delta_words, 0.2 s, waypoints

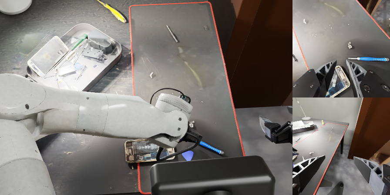R 339 780 415, -29 58 76, 94 2 35, 80. L 83 867 412, 17 92 35, 89 0 -45, 27. Camera 910, 0 86 52, 100 0 0

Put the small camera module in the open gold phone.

L right 13 up 1 away 6 ccw 4 open 1
